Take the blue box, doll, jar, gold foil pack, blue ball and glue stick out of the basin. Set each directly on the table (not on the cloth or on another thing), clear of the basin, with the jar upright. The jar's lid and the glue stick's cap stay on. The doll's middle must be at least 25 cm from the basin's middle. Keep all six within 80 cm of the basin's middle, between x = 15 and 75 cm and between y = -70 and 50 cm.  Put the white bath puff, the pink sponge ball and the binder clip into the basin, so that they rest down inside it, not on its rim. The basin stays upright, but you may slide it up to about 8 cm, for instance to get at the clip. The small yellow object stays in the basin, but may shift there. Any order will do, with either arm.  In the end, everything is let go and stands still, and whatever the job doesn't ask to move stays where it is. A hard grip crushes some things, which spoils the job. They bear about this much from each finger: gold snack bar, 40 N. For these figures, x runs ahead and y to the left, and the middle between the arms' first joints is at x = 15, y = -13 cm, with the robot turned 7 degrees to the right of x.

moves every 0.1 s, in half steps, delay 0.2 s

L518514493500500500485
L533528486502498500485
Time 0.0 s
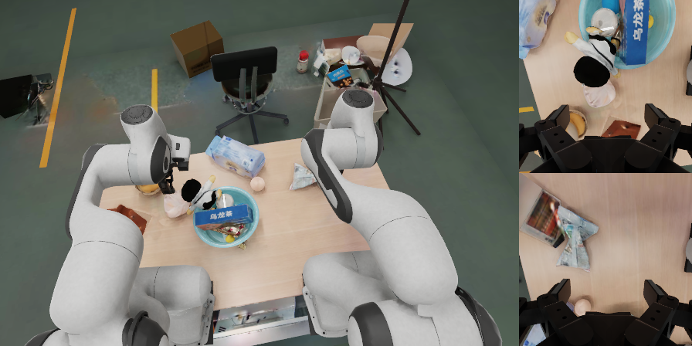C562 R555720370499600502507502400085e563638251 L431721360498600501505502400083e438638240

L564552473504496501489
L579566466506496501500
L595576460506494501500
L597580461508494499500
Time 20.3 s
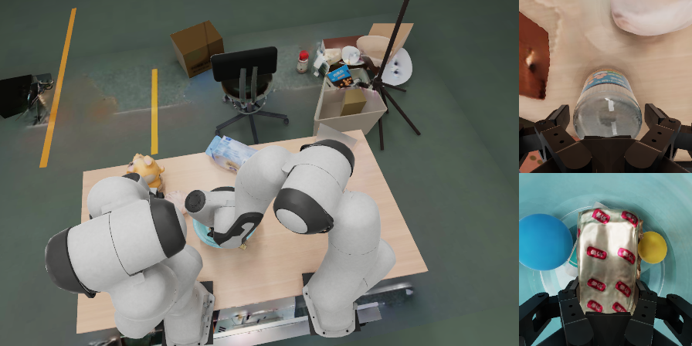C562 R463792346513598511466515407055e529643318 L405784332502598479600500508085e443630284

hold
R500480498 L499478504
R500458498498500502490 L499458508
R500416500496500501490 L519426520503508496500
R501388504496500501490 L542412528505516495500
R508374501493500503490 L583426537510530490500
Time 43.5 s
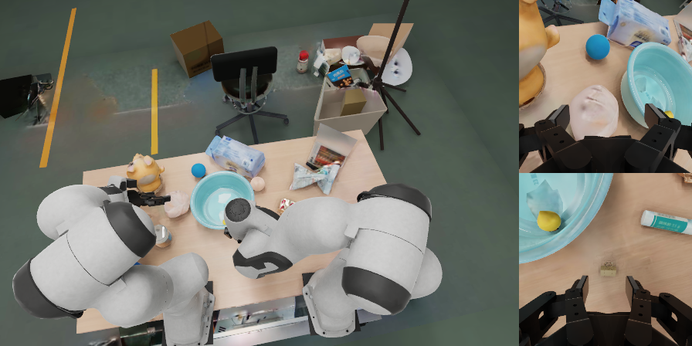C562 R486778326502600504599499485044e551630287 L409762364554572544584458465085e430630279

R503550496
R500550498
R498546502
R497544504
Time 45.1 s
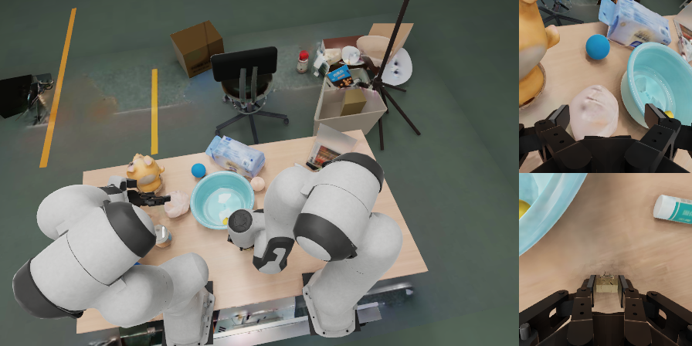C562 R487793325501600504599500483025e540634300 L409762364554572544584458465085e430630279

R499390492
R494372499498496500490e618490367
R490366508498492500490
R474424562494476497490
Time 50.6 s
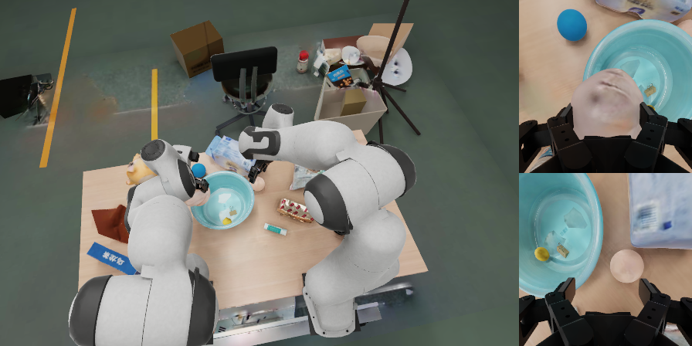C562 R502769392471592473541537583074e549637318 L448760366503600503598498481068e456633264

R502498513500486510500 L499532504
R492496499 L500514502
R494496497 L508494503
R498496500 L506496499
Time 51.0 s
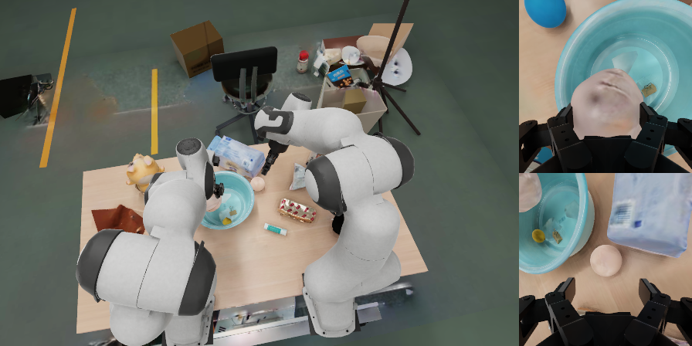C562 R505769396467590470531540586074e550639323 L451766367500600500598500481068e455632273

R498496500 L504500499
R498496500 L504500501
R498496498
hold
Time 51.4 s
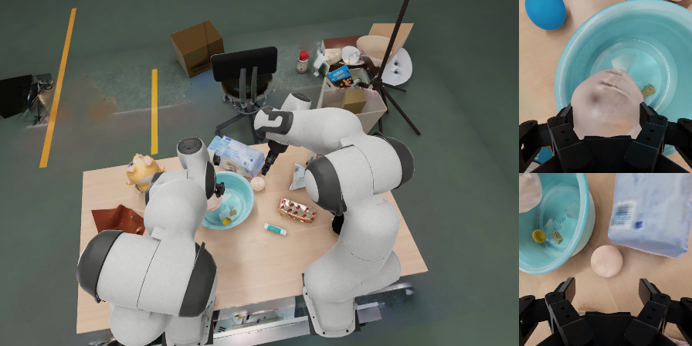C562 R505769396467590470531540586074e550639323 L451765367500600500598501481068e456632273

hold
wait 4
R492516497 L502522500
R483530491 L502546500
R472558487 L502560502
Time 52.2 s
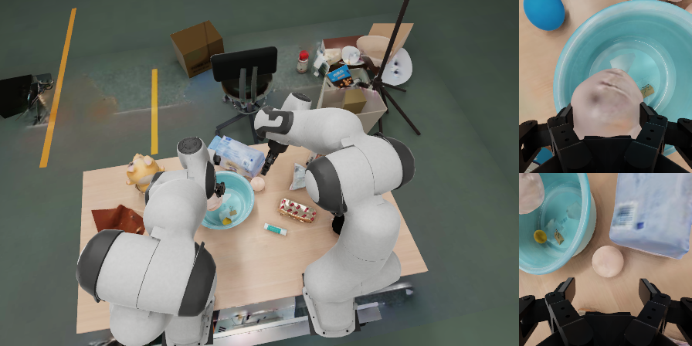C562 R504769395467589470531541586074e549639324 L452766367500600500598500481068e454632276

R466572484 L497556504
R469576482 L499536504
R473572481 L500526502
R478556486 L500516500
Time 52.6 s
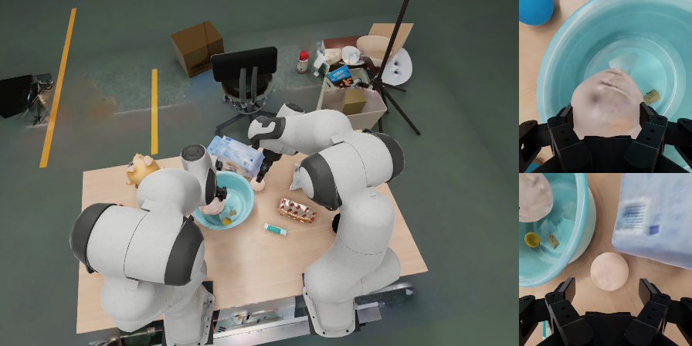C562 R498782391467589469531541586074e546643329 L453777367501600500598499481068e449631286

R482544489 L500514500
R491520496500500500460 L500508500500500500517
R498506502500500500460 L498502502500500500517
R501500504500500500460 L498498502502500502517
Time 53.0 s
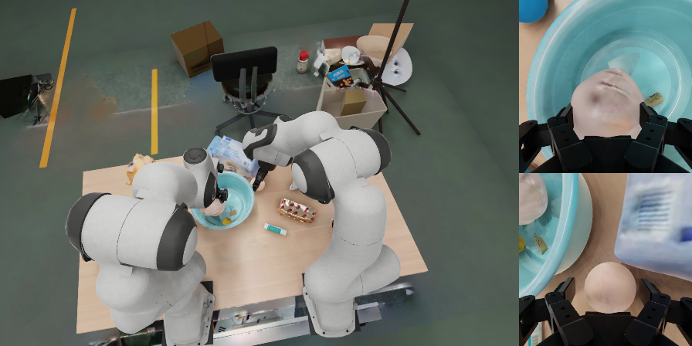C562 R495791388467589470531541586071e544646333 L453780367501600500598499481068e446631291

R500500502500500500460 L498498500502500502511
R500502500500500500460
R500502502500500500460
R500502502500500500460
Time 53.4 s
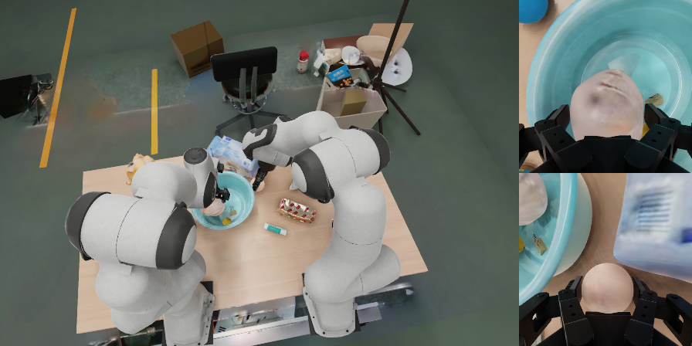C562 R495791388467589470531541586055e544647334 L453779367500600500598500481085e445631291

hold
hold
hold
hold
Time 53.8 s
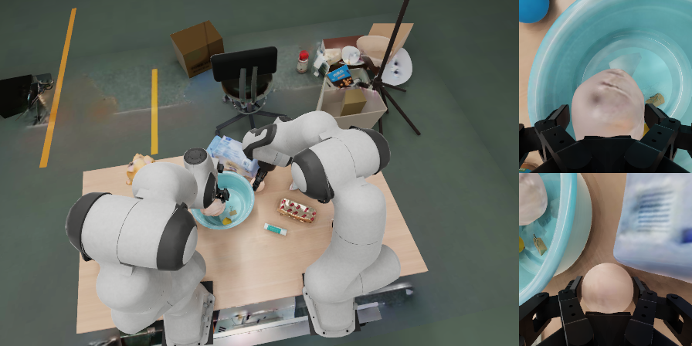C562 R495791388467589469531541586055e544646333 L453779367500600500598500481085e447631288

hold
R510482510 L500482500
R519462518 L500464500
R539422530 L498430498
R551398532 L495412495
R560384539 L470402484
R560386541 L452406475
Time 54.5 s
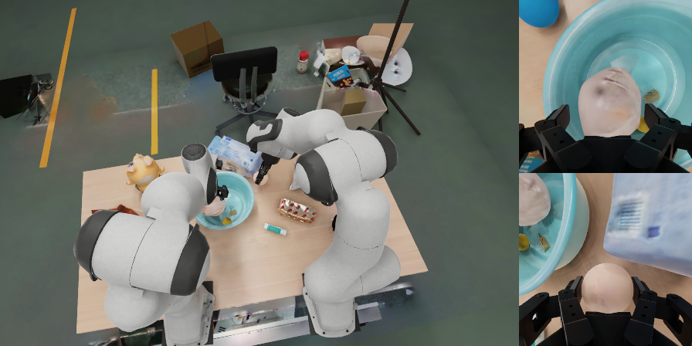C562 R501778395466589471531540586055e547643329 L451767367499600501598501481085e454632276

R558388541 L425428464
R558386541 L414446458
R553384534502494498490 L407472454
R547380531504490499490 L406484458
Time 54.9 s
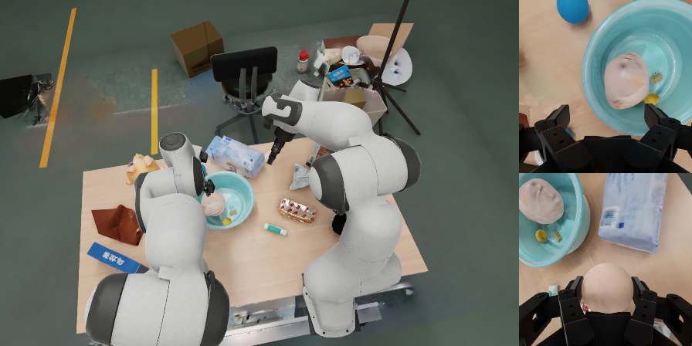C562 R513755405466589471531540586055e553638321 L438752361499600501598501482085e462636257

R486422487519464497490 L425496466
R436468450533438496490 L440502473
R395518418538430493490 L474500487
R405528420536432490490 L492498497
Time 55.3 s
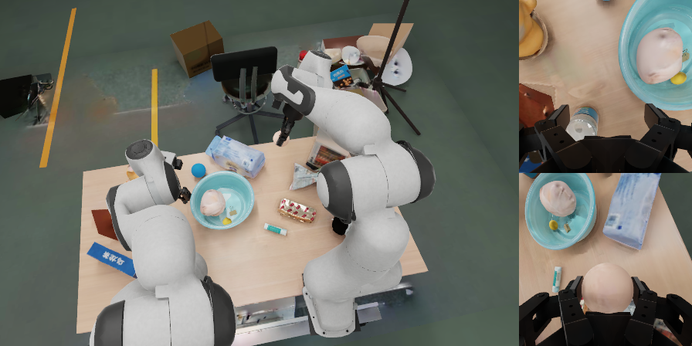C562 R511738406473593475506527596055e554634313 L421750353500600500598501482085e464638253

R421542433530432489490 L504498503
R417554434528432489490
R417572434525438486490
R424582439523442486490
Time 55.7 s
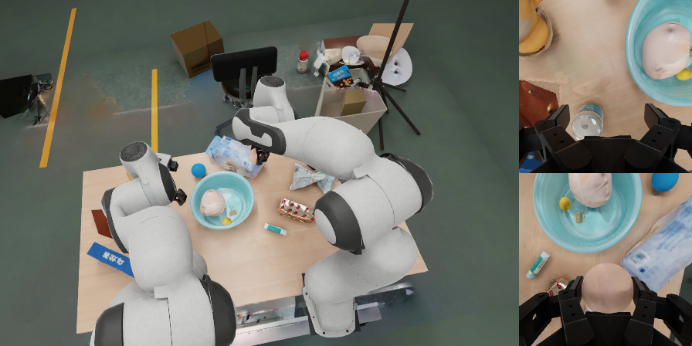C562 R490746390489599488456506590055e550632305 L420750353499600501598501481085e464638253

R436592452514456488490
R440596459510468492490
R462578475507484493490
R473560481505494497490
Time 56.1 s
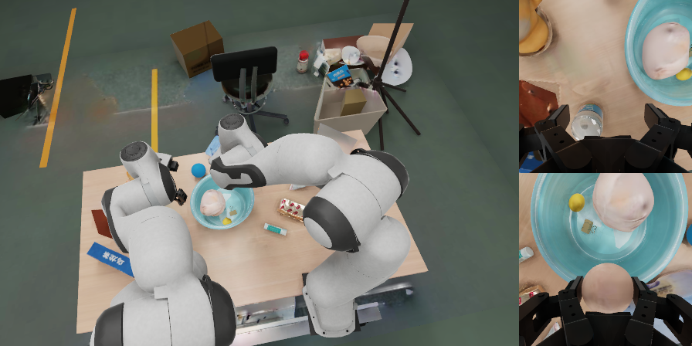C562 R475765378499600497428501569055e543635309 L420750353499600500598501481085e464638253

R493524493
R502504498 Le509502506
R506492501 Le509502504
R506494499
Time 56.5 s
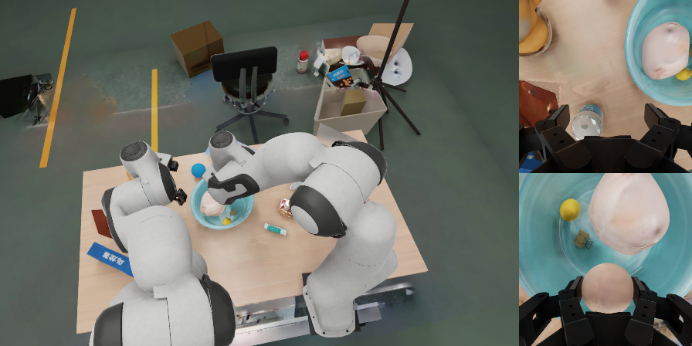C562 R471773376499600499426500567055e539637315 L421750353500600500598500481085e464638253

R504498499
hold
hold
hold
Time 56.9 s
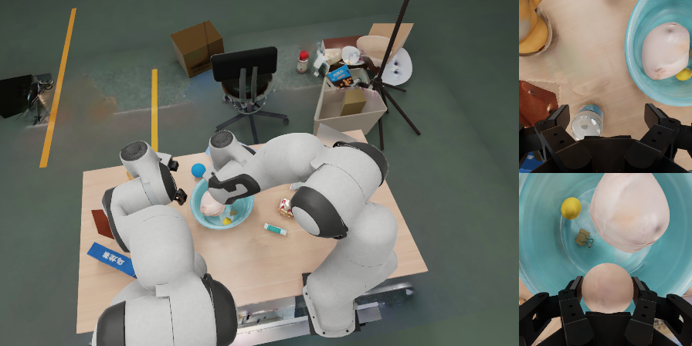C562 R471773376500600499426500567055e539637314 L421750353500600500598500481085e465638253

hold
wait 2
R500518500500494500490
R500536502500490500490
R497558506500486500490
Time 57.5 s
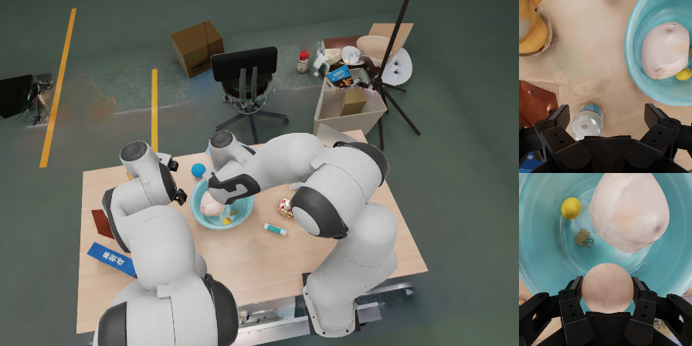C562 R471773376500600499425501566055e538638316 L420750353500600500598500481085e465639253

R495564507500482500490
R495550507500486500490
R495536505500490500490
R499522506500492500490
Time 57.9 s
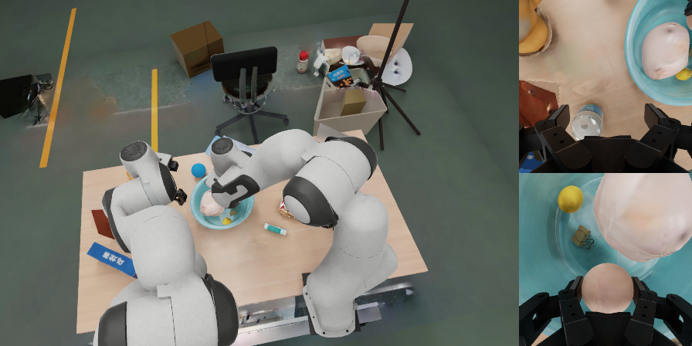C562 R471785376501600499418501558055e536642322 L420750353500600500598500481085e465639253

R497520504
R497516504502496500490
R497512504
R498506502500498500515
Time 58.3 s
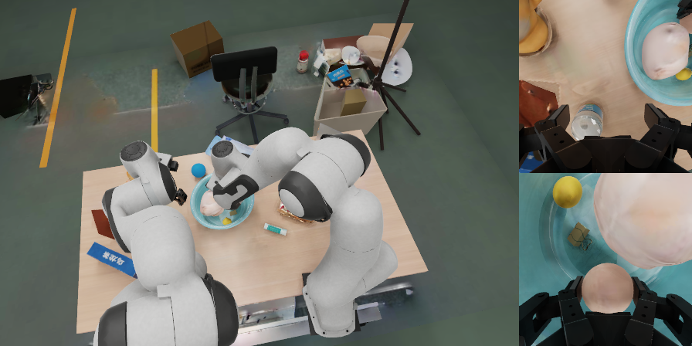C562 R471788377501600499416501554055e534644325 L420750353500600500598500481085e465639253

R500504502500500500515
R500502502500500502515
R500502500500500500510
hold
